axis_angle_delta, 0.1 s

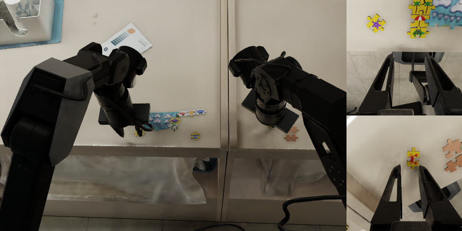R 421 -123 24, 17 -11 -98, -56 -83 0, 18. L 376 182 40, -9 -2 -100, 3 -100 1, 33. Camera 18 -7 862, 44 11 -89, 7 -99 -8

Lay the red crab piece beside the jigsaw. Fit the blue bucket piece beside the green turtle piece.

right position: 0.0 0.0 0.0; gripper: 1.7
left position: 0.6 -2.1 0.0; rotation: 0.34 -0.93 0.14 3.1; gripper: 2.3
